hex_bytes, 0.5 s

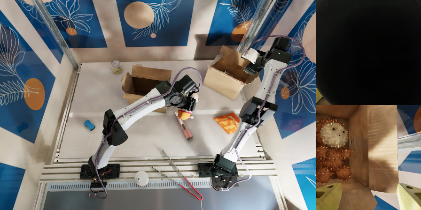R 484 735 677, -9 76 65, 53 -51 68, 58. L 131 782 448, 42 87 26, 86 -28 -43, 54. Camera 998, -1 87 50, 100 1 0

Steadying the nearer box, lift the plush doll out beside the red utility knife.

8028027FA7EE8097E75CF73B899A5D86E8113B37AE
